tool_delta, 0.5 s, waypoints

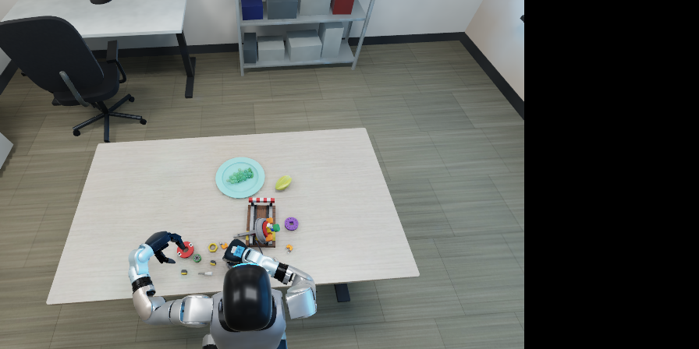R -111 1162 362, -8 91 -40, -96 3 26, 22, tips -54 67 112, -50 96 119, -62 49 36. L -330 1068 367, 54 79 -27, 44 0 90, 47, tips 4 53 125, 5 109 132, 42 42 54. Camera 1215, -1 83 56, 100 1 0

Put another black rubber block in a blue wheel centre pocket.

R501500492500500501517t499497500i499504500 L516477471460487475488t499505500i499497500
